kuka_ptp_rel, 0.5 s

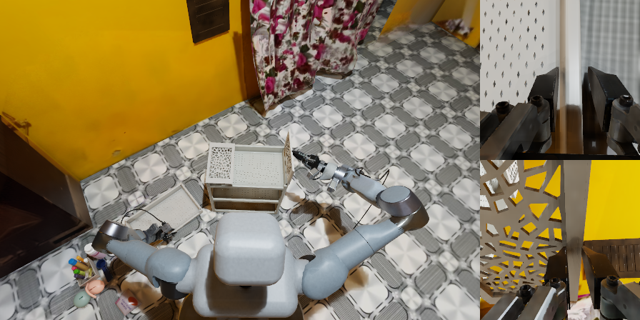R joints 63 37 -144 87 -15 33 65, 557 -239 566, 53 85 0, 0 1 100, 14. L joints 14 -31 101 -60 -67 -30 15, 332 410 18, 38 -44 -82, -77 -64 -1, 24. Camera -104 22 1591, 52 -1 -86, 1 -100 1

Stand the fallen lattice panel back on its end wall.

R: GRIP(0.0)
L: PTP_REL {A1 -3.78, A2 3.98, A3 0.53, A4 -5.59, A5 2.66, A6 2.30, A7 -0.56}
L: GRIP(25.1)
